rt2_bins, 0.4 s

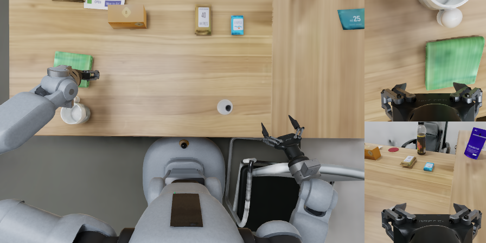R 303 -336 185, 79 22 -57, 27 -96 0, 102. L 505 418 85, 36 12 -92, 12 98 18, 101. Camera 315 9 1061, -3 0 -100, 0 -100 0

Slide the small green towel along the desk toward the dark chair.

0 128 128 128 128 128 128 0 126 128 115 128 129 128 87
